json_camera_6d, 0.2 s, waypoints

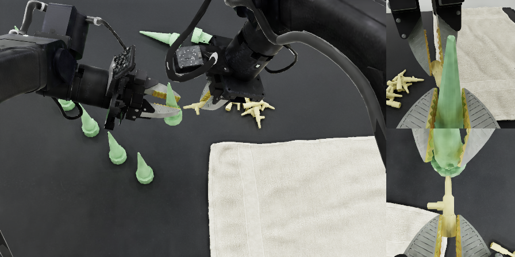R 23 -43 660, -43 51 75, -18 -86 48, 8. L -34 -38 648, 95 21 24, -7 87 -48, 17. Camera 716, -2 -48 -88
{"right": {"position": [0.023, -0.043, 0.660], "rotation": [-0.886, -0.077, -0.458, -0.176, -0.857, 0.484], "gripper": 0.008}, "left": {"position": [-0.034, -0.038, 0.648], "rotation": [0.308, -0.442, -0.843, -0.069, 0.873, -0.483], "gripper": 0.017}}

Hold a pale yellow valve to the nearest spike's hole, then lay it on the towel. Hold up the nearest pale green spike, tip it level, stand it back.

{"right": {"position": [0.023, -0.043, 0.660], "rotation": [-0.883, -0.075, -0.464, -0.182, -0.856, 0.484], "gripper": 0.000}, "left": {"position": [-0.034, -0.038, 0.647], "rotation": [0.305, -0.441, -0.844, -0.069, 0.874, -0.482], "gripper": 0.000}}
